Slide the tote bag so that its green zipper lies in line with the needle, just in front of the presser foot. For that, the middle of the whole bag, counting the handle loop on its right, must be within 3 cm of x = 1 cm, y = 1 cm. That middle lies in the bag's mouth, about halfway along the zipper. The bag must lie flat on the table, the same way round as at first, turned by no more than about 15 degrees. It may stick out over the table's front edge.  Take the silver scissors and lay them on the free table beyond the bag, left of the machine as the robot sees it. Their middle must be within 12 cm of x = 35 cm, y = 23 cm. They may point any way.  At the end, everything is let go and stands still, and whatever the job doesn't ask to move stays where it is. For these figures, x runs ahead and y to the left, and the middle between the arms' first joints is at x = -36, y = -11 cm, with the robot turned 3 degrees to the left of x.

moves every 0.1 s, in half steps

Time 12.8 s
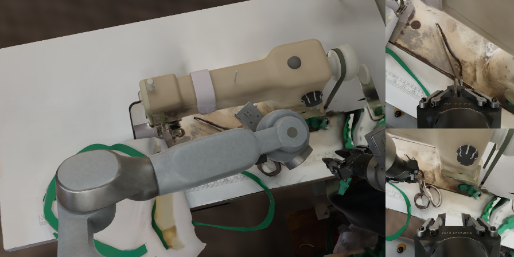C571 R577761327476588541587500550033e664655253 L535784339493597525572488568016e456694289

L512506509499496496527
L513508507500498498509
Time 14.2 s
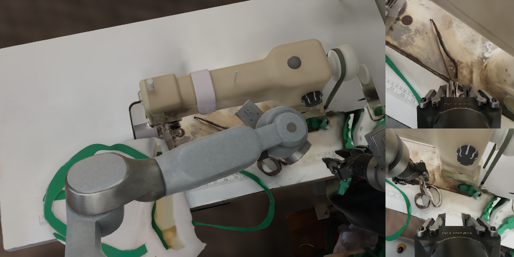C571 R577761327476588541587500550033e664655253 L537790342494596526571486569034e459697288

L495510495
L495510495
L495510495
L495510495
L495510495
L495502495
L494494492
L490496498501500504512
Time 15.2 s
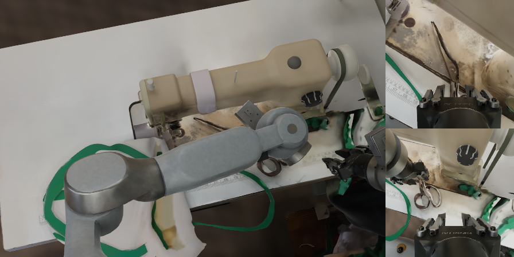C571 R577761327476588541587500550033e664655253 L535789342492596526571487569044e459696289

L485506511505498505500
L490506506
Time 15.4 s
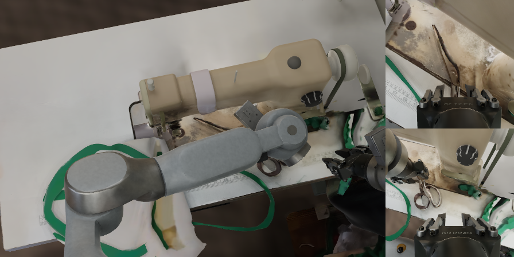C571 R577761327476588541587500550033e664655253 L534790343491596527571487569046e459696289

L497506503
L499510504
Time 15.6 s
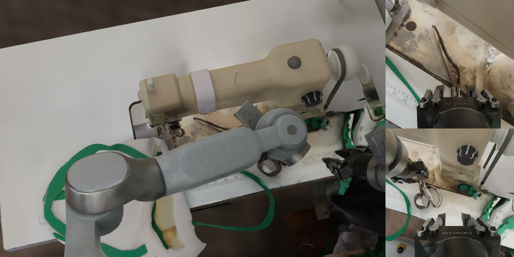C571 R577761327476588541587500550033e664655253 L534790343490596528571487569046e459696289

L499514504
L498512501
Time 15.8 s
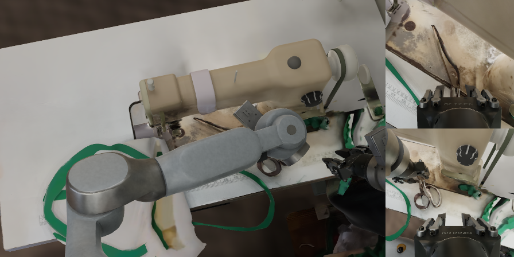C571 R577761327476588541587500550033e664655253 L534791344490596528571487569046e459697288

L500510502
L500512502e504500501
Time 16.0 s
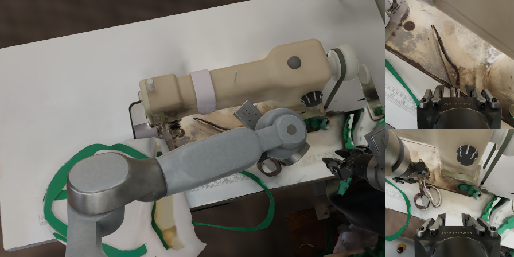C571 R577761327476588541587500550033e664655253 L534791344490596528571487569046e460696288

L498514501
L496514499
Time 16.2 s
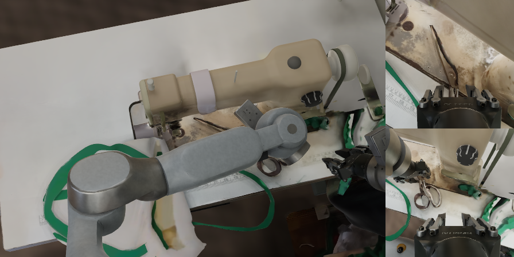C571 R577761327476588541587500550033e664655253 L534791344491595528571487569047e460696289

L495512497
L495512497
L495512497
L495512497
L495512497
L495512497
L495512497
L495512497500500502491
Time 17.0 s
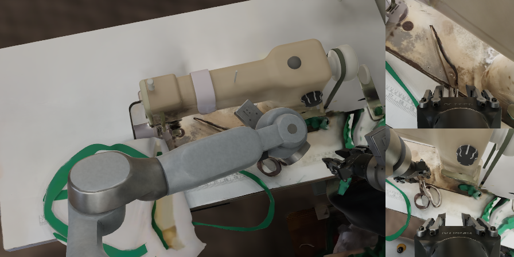C571 R577761327476588541587500550033e664655253 L534791345490595528571487569046e460696289

L495512497500500502491
L500500500
